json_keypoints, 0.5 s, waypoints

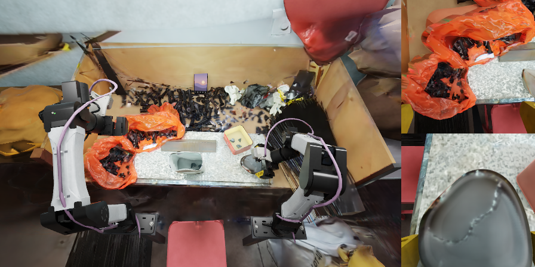R 259 -231 49, 0 66 -75, 100 6 5, 92. L 271 335 315, 45 -2 -89, -2 -100 1, 94. Camera -126 -3 936, 52 2 -85, 3 -100 -1
{"right": {"points": [259.2, -310.3, 139.4, 203.2, -234.3, 46.5, 314.8, -227.3, 52.4]}, "left": {"points": [216.6, 336.8, 422.0, 269.5, 277.6, 315.4, 271.9, 392.0, 314.5]}}

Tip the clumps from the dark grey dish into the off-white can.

{"right": {"points": [252.5, -314.9, 112.9, 198.4, -242.5, 19.6, 296.9, -234.6, 21.1]}, "left": {"points": [216.6, 336.8, 422.1, 269.5, 277.5, 315.5, 271.9, 391.9, 314.6]}}
